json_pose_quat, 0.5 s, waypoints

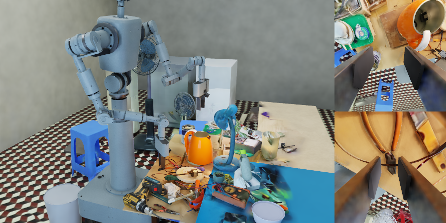R 286 -64 37, 0 0 -100, 66 -75 0, 27. L 449 218 342, 0 1 -100, -21 -98 -1, 48. Camera 913 -1675 1017, -32 88 -34, 94 34 0
{"right": {"position": [0.286, -0.064, 0.037], "rotation": [0.001, -0.936, -0.351, -0.001], "gripper": 0.027}, "left": {"position": [0.449, 0.218, 0.342], "rotation": [0.005, -0.995, 0.104, 0.001], "gripper": 0.048}}

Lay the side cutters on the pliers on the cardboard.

{"right": {"position": [0.280, -0.076, 0.031], "rotation": [-0.002, -0.933, -0.360, 0.000], "gripper": 0.026}, "left": {"position": [0.447, 0.213, 0.341], "rotation": [0.004, -0.994, 0.107, -0.001]}}
